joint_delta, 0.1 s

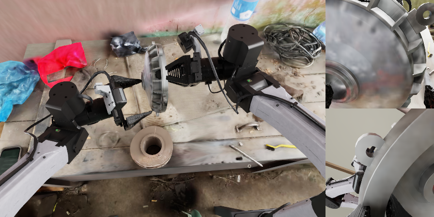R joints 20 103 82 12 -70 57, 375 2 322, 0 100 -6, 42 -5 -91, 14. L joints -17 90 52 29 55 19, 356 55 247, 29 -95 -9, -94 -27 -19, 94. Camera 109 17 704, 42 -3 -91, -7 -100 0

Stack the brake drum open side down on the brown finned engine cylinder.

R500500500500500500486 L486517516505497501500
